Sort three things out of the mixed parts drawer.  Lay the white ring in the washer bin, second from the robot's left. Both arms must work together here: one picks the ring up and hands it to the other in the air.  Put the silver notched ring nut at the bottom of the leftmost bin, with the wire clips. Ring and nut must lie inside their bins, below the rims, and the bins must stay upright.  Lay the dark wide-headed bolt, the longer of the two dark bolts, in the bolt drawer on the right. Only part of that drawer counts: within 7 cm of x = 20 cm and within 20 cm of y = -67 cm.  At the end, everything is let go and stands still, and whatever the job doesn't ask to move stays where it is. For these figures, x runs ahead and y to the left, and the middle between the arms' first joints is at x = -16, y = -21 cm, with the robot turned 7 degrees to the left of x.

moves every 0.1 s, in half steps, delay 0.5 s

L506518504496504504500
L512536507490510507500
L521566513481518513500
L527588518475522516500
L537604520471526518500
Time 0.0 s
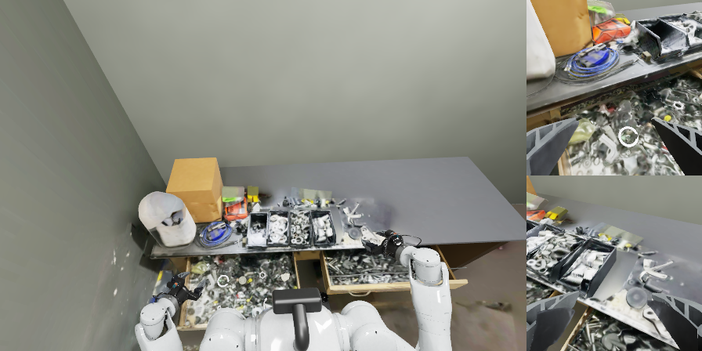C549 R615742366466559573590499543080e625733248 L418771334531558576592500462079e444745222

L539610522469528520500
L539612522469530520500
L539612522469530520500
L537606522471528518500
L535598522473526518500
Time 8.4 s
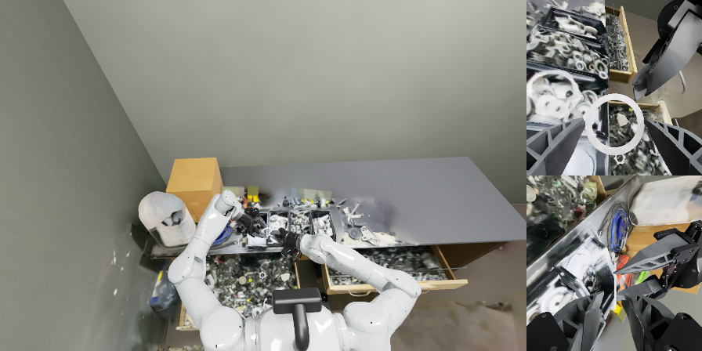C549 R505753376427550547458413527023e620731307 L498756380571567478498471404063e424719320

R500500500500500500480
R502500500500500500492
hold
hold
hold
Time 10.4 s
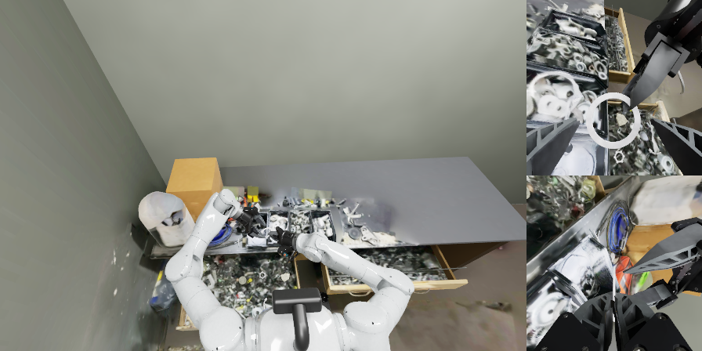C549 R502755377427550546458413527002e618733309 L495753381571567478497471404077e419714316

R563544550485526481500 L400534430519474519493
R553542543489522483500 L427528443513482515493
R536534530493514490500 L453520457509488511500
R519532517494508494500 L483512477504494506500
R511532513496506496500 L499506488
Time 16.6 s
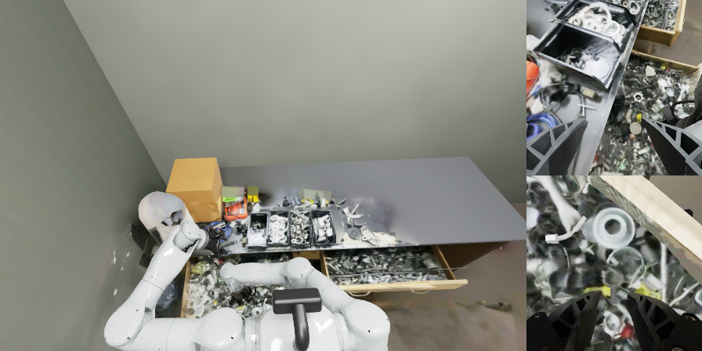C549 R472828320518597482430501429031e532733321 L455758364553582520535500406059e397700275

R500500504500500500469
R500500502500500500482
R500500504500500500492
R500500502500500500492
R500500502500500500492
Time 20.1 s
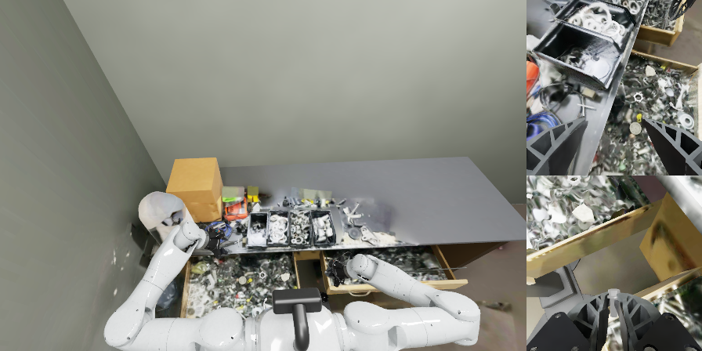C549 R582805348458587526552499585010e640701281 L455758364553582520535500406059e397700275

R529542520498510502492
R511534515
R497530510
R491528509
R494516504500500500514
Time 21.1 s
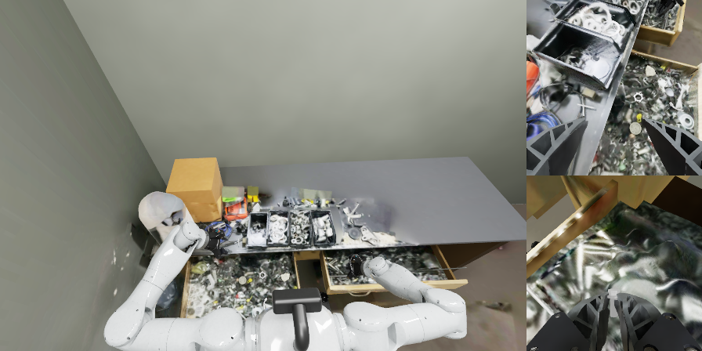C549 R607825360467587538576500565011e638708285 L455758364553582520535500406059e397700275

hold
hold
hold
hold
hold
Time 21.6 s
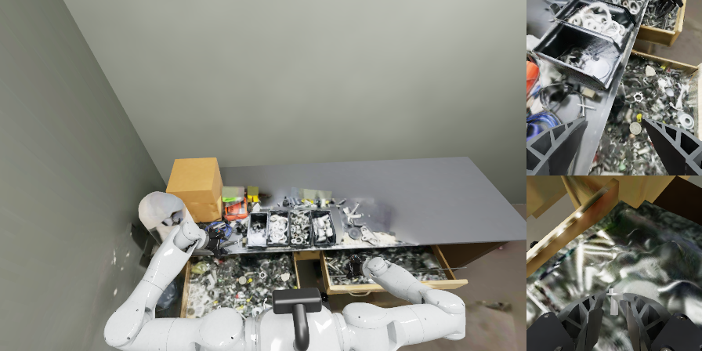C549 R607825360468587538576500565022e638708284 L455758364553582520535500406059e397700275

R508480493 L510518497500498500500
R515462483 L521536491498496502500
R526440474500500500512 L537568478496490504500
R528426468500500502512 L550588473496486506500
R534406464502500500528 L559606462492486507500
R539394460502500500522 L563610462492486507500
R532414468502500500521 L565612460492486505500
R523440479502500500511 L563612460492486505500
R507470490500500500506 L563612460492484505500
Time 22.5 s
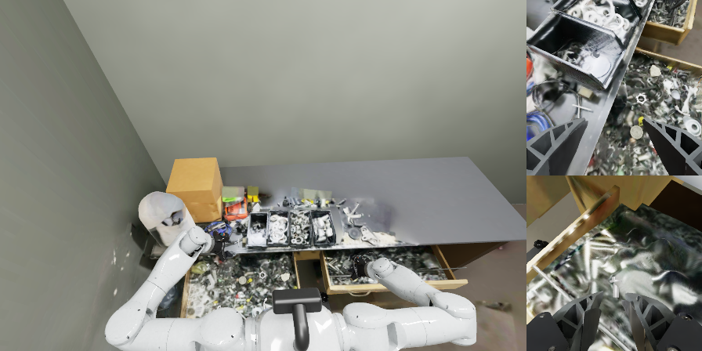C549 R611815355468587537576501565032e640700279 L461770362549584524543501410059e397703276

R502488500 L565612460494484506500e527582524
R498496502 L561606462494486508500e533588518
L554600465492486505500
L535576478494488504500
L523556481496492504500
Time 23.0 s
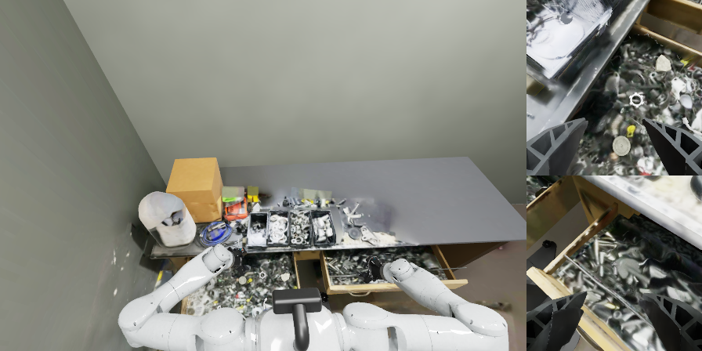C549 R618798347468587538576500565063e640684269 L476797356540588527556501417059e400713282

L507530490498494504500
L500514494
L494506500
L496502502
L494502502
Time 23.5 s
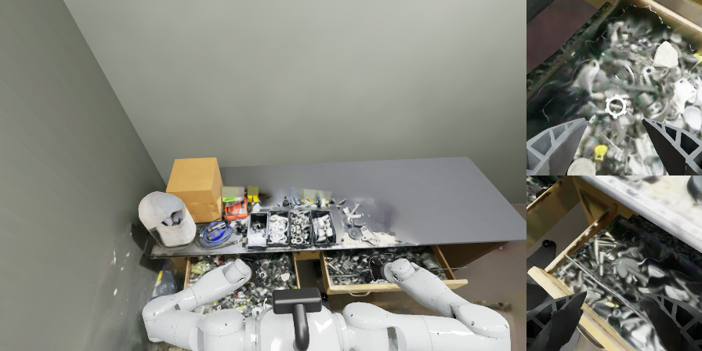C549 R618797347468587538576500565063e639684269 L488817349533590528564501423059e407729286

L496502502
L496502502
L496502502
L496502502
L496502502
L496502502
L496502502
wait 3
L505520508500500500494
L513540515500500500494
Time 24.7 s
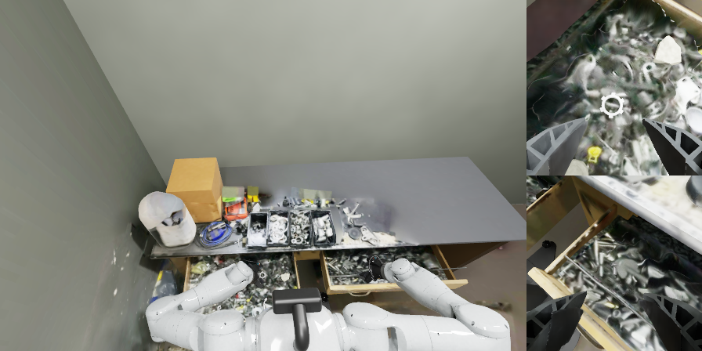C549 R618797348468587538576500565063e639684269 L488819349532591528565500424059e409732287

L517550515500500500494
L515550513
L513540511
L510528507
L506514504
L502506502
L502502500500502498460
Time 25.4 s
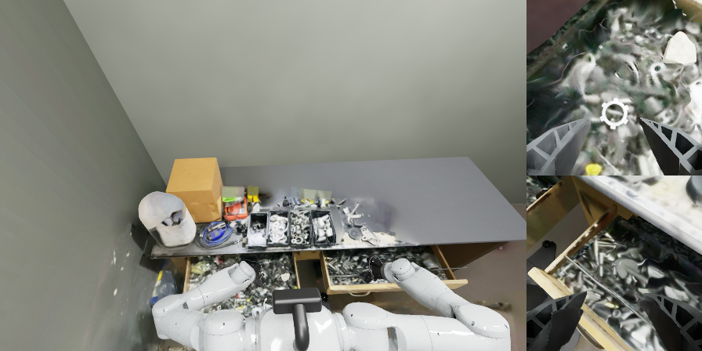C549 R618797348468587538576500565063e639684269 L490826352532591528565501424052e412735289

L502500500500502498460
L498500500500500500462
L498500502500500502465
L498500502500500500465
L498500502500500500465
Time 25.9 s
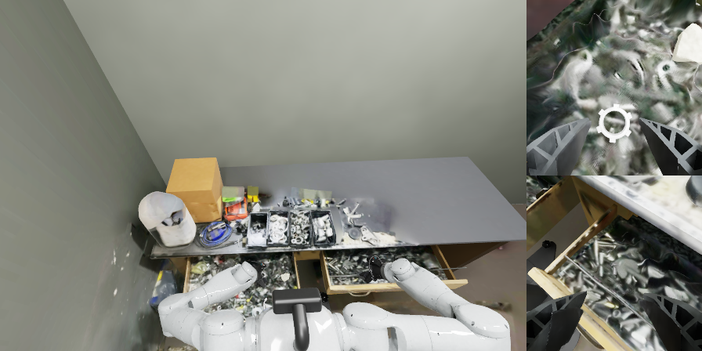C549 R618797348468587538576500565063e639684269 L492831353532591528565500424045e415738290

hold
hold
hold
hold
L490480493
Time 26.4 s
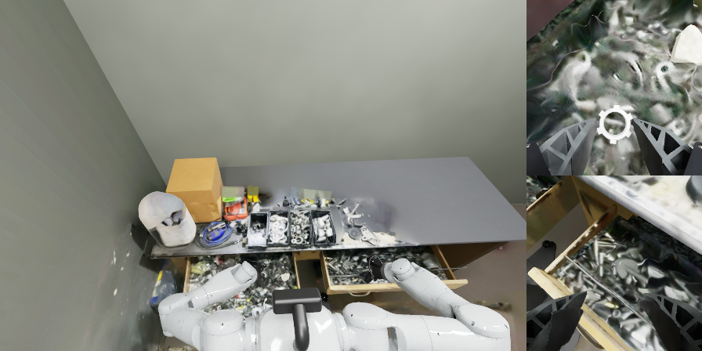C549 R618797348468587538576500565063e639684269 L492831353532591527565500424036e413737290

L485460487
L479422481
L476396474
L475374478502508500490
L483366485502512502490
L490360497504516502490
L496360502504518502490
L497360514502520502490
L497360520502524504490
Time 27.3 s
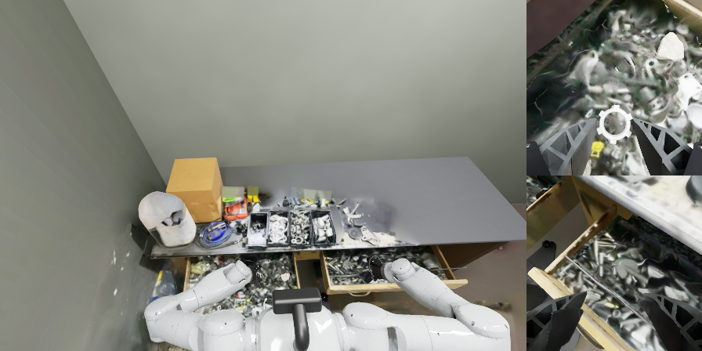C549 R618797348468587538576500565063e639684269 L485813347532591525564499423036e406726285

L490378558503532508490
L489384583501542510490e519404583
L484410631501548514490e541416613
L484442655501548514490e560430626
L486474655499544514490e578448625
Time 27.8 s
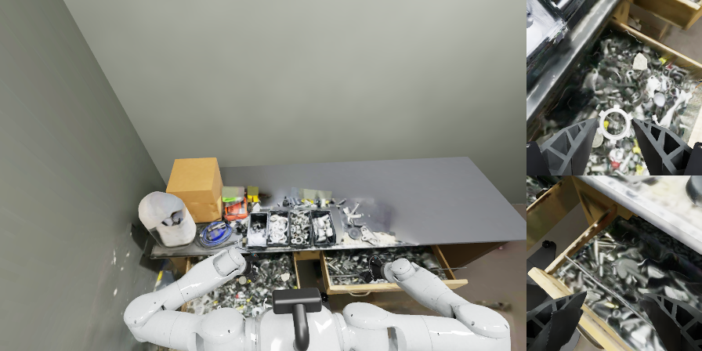C549 R618797348468587538576500565063e639684269 L483782347533592520552499415036e402709288

L489490648499538514490
L498516618499530510490
L504534598499524508490
L511562553498514504490
L517580521
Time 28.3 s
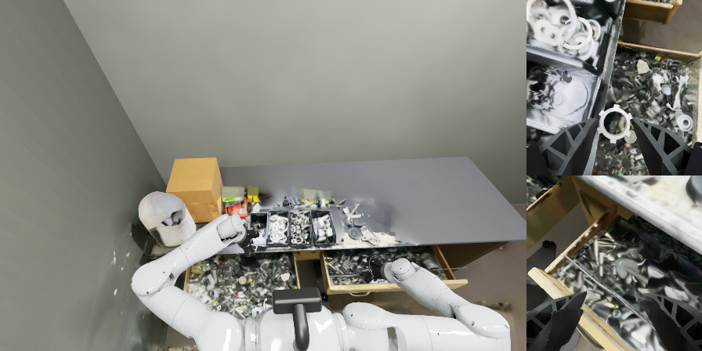C549 R618797348468587538576500565063e639684269 L482766373531595505514501401036e410694309

L518584501e519554515
L520578495e519554511
L520556497
L514540497
L512530501
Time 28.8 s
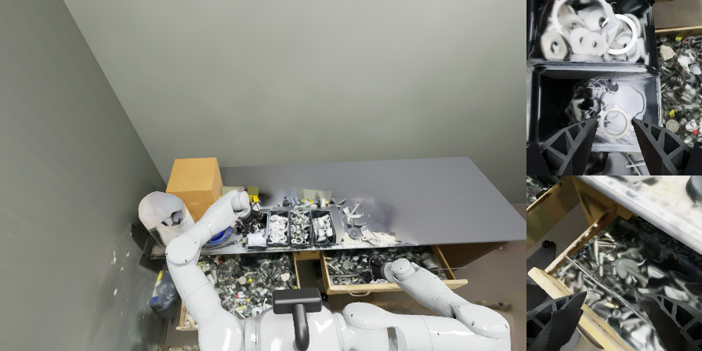C549 R618797348468587538576500565063e639684269 L484775393526596500496501400036e427694327

L512528499
L508518499500502500514
L504508498500502500514
L502502498500500500512
hold
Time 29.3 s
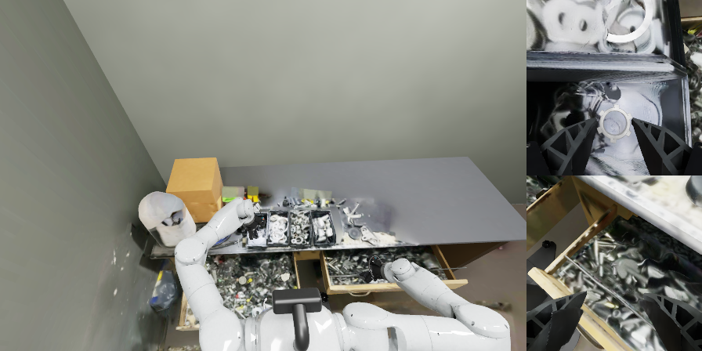C549 R618797348468587538576500565063e639684269 L487789393526596499496500400036e430702329

hold
L502502498
L502502498
L502502498
L502502498
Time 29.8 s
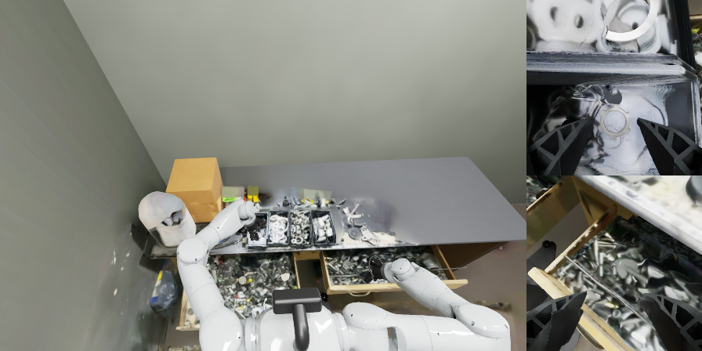C549 R618797348468587538576500565063e639684269 L488790393526596499496500400048e431703329

L502502498
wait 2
L496480500
L492460499
L482424503502500500509
L476402504502500500509
L473386508502500500515
L472382506502500500511
L480406507502500500510
L486434505502500500505e491478491
L492468501
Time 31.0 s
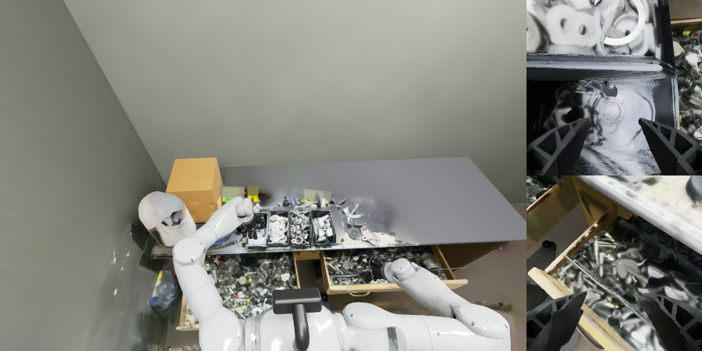C549 R618797348468587538576500565063e639684269 L484779392526597498496499400056e428698328

L496486504
L498496502
L498496500
L498496500
L498496502
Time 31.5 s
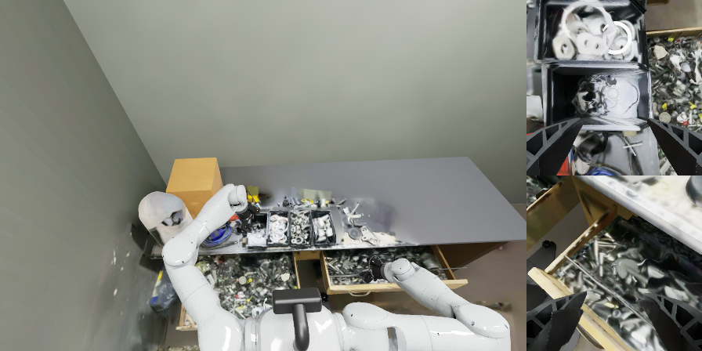C549 R618797348468587538576500565063e639684269 L480760393526597499495500400070e425690325

L500496502
L500496502
L500496502
L500496502
L500496502
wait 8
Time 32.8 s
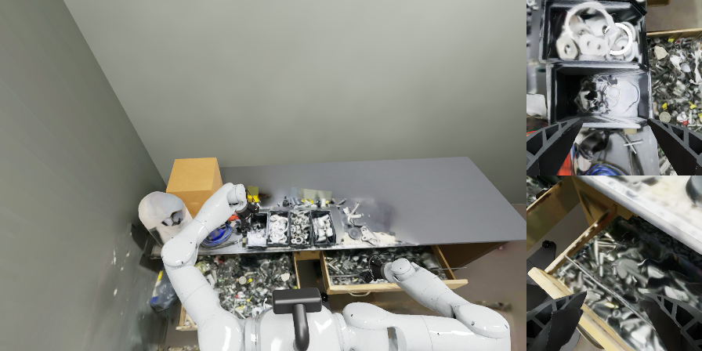C549 R618797348468587538576500565063e639684269 L480760393526597499496500400070e425689325

hold
hold
hold
hold
hold
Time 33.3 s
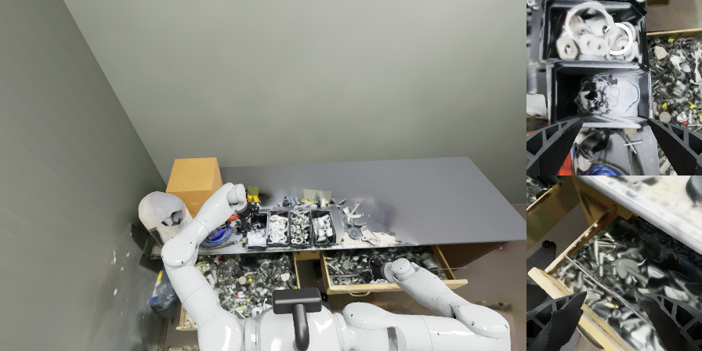C549 R618797348468587538576500565063e639684269 L480759393526597499496500400070e425689325

hold
hold
hold
hold
hold
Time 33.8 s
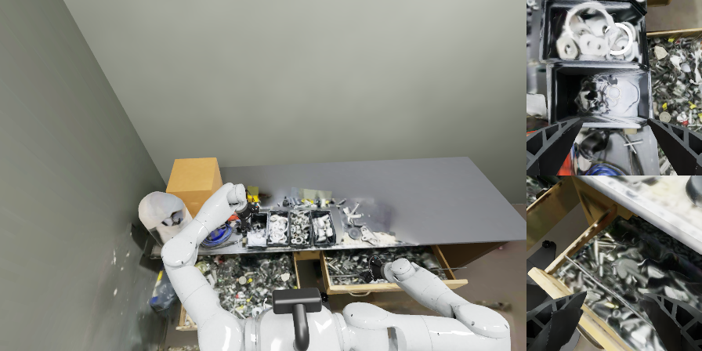C549 R618797348468587538576500565063e639684269 L480759393526597499496500400070e425689325

done
